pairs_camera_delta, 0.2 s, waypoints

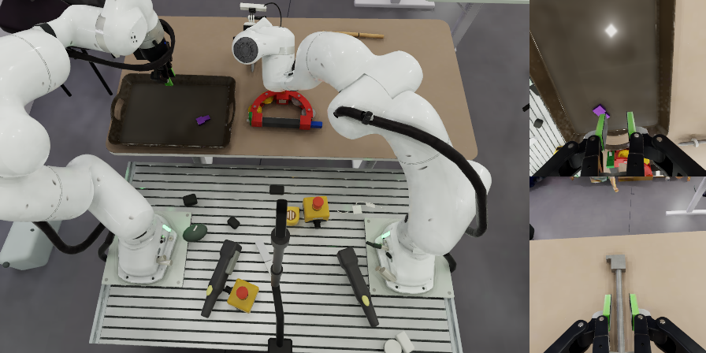R -37 -488 1336, 4 -42 91, 100 4 -3, 26. L -291 -300 1146, 10 41 91, 9 -91 40, 29. Camera 1073, -1 -41 -91

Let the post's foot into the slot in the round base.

R: position x=-3 y=-2 z=-1 rotation rx=+1.2 ry=+0.2 rz=+0.2 grip=+1 | L: position x=+0 y=+0 z=+0 grip=+1
